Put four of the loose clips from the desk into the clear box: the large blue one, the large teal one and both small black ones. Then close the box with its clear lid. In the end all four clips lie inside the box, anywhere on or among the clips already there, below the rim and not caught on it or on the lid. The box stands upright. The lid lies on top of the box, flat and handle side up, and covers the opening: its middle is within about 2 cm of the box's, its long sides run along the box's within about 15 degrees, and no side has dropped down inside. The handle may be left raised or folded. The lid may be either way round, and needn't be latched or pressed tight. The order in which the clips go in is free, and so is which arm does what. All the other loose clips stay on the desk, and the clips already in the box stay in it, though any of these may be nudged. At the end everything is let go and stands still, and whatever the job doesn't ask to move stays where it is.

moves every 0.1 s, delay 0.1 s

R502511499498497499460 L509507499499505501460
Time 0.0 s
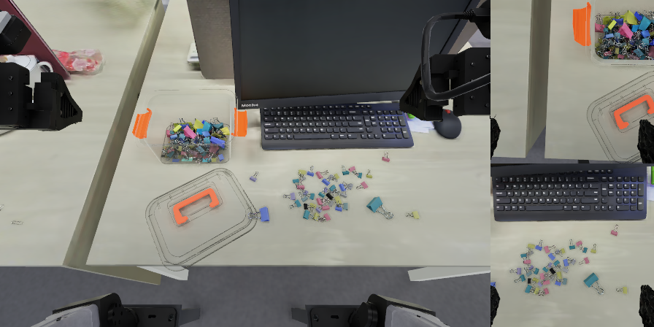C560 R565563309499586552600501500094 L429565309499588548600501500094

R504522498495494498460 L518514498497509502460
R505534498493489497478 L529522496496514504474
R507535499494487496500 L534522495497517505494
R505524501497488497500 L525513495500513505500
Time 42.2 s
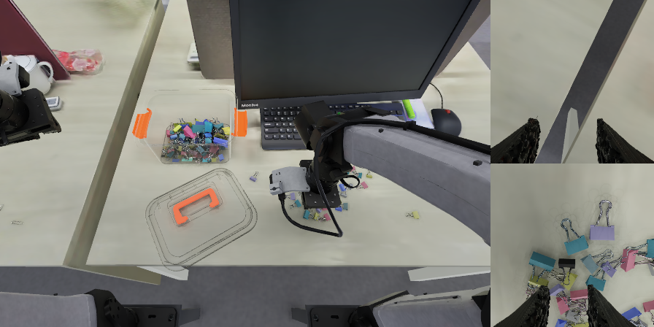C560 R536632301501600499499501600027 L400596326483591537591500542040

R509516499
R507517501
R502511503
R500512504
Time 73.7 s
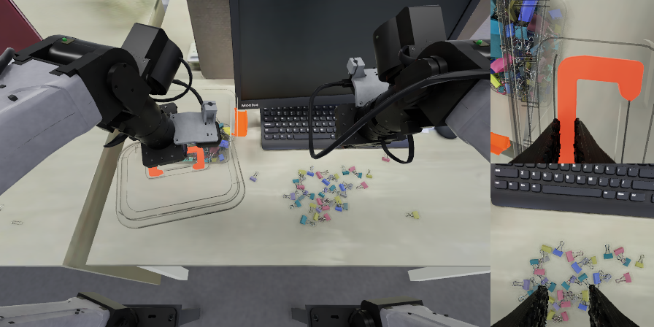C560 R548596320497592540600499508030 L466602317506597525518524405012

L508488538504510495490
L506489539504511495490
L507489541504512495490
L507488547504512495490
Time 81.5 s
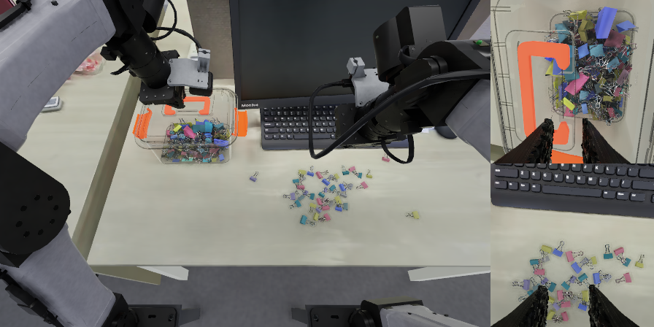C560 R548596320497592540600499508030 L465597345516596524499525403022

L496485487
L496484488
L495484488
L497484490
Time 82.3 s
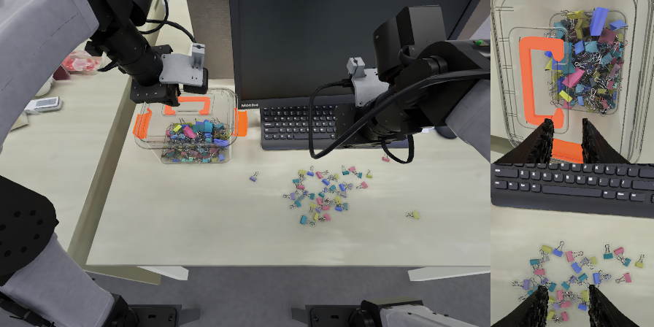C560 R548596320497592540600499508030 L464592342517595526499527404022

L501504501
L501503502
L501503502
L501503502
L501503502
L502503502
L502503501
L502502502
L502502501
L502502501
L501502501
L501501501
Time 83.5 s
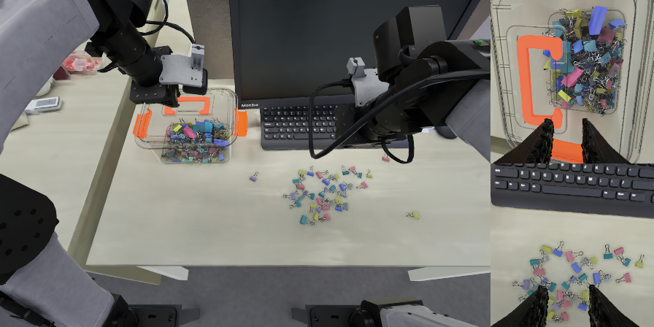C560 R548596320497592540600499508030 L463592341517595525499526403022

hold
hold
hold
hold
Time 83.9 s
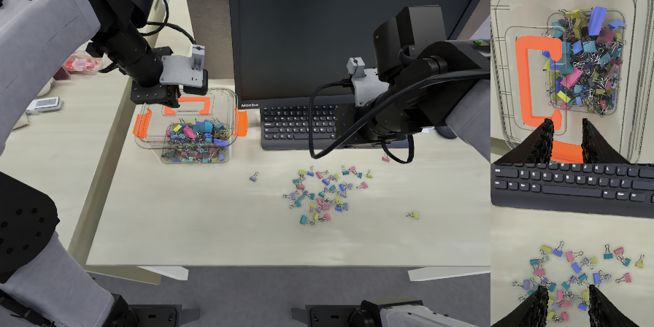C560 R548596320497592540600499508030 L463593342517595525499526403022

hold
hold
hold
hold
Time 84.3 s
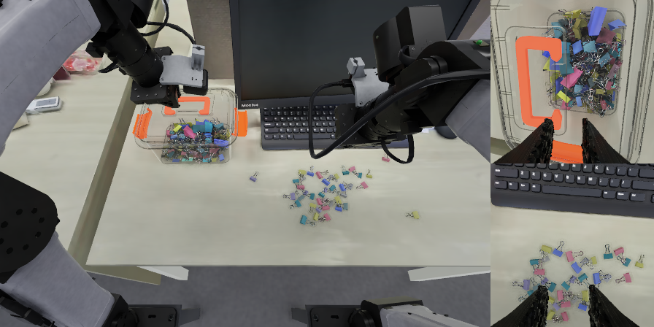C560 R548596320497592540600499508030 L463593342517595525499526403022

done
